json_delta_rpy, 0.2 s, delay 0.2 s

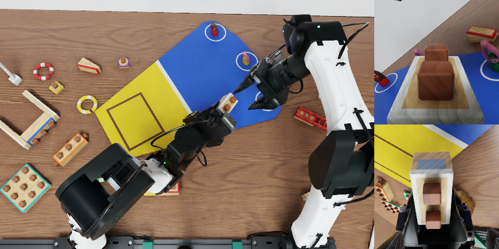R 355 -123 189, -13 61 -78, -58 -69 -44, 53. L 350 -69 128, 79 -59 -16, -59 -68 -43, 31. Camera 15 40 893, 36 -3 -93, 0 -100 3

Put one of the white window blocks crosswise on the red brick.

{"right": {"position": {"x": 0.6, "y": 0.2, "z": -0.2}, "rotation": {"roll": 0.0, "pitch": 0.0, "yaw": 0.2}, "grip": 0.54}, "left": {"position": {"x": 0.0, "y": 0.0, "z": 0.4}, "grip": 0.00}}
